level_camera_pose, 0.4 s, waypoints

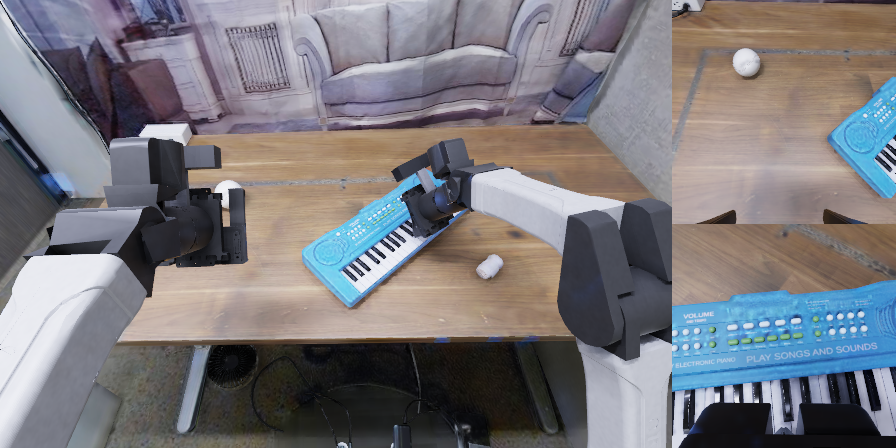R 162 578 511, -34 80 49, 82 0 57, 0. L -195 408 331, -3 68 73, 100 1 3, 74. Camera 634, -2 73 69, 100 3 0
R541645378466580549582500557000 L451602333497568573600501503074

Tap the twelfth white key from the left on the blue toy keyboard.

R541651376467581548583501556000
